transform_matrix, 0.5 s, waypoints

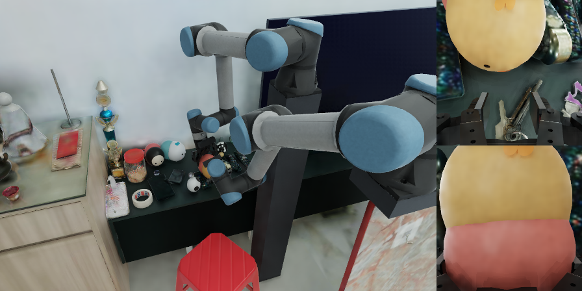R 261 -577 198, -15 24 -96, 96 29 -8, 85. L 234 -424 208, -24 -58 -78, -95 -2 31, 38. Camera 562 623 1212, -24 -77 -59, -96 29 0
right matrix: -0.255 0.955 -0.150 0.261 0.928 0.286 0.240 -0.577 0.272 -0.078 -0.959 0.198; gripper: 0.085
left matrix: 0.194 -0.951 -0.242 0.234 -0.815 -0.019 -0.579 -0.424 0.546 0.309 -0.778 0.208; gripper: 0.038

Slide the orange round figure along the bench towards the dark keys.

right matrix: -0.258 0.951 -0.170 0.262 0.922 0.295 0.253 -0.571 0.290 -0.091 -0.953 0.201
left matrix: 0.194 -0.951 -0.240 0.234 -0.814 -0.019 -0.580 -0.424 0.547 0.308 -0.778 0.208
